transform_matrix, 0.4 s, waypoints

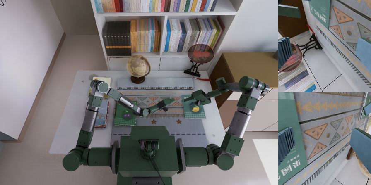R 457 -349 90, 6 72 -69, 4 69 72, 74. L 438 -187 128, 55 -69 -47, 1 57 -82, 86. Camera -191 36 1191, 56 1 -83, 0 -100 -1
right matrix: -0.997 0.045 0.057 0.457 0.072 0.688 0.722 -0.349 -0.007 0.724 -0.689 0.090; gripper: 0.074
left matrix: -0.834 0.006 0.551 0.438 -0.450 0.571 -0.687 -0.187 -0.319 -0.821 -0.473 0.128; gripper: 0.086

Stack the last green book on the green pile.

right matrix: -0.975 0.117 0.188 0.435 0.221 0.554 0.803 -0.451 -0.010 0.824 -0.566 0.095; gripper: 0.054
left matrix: -0.917 -0.013 0.399 0.434 -0.313 0.644 -0.698 -0.301 -0.248 -0.765 -0.595 0.112
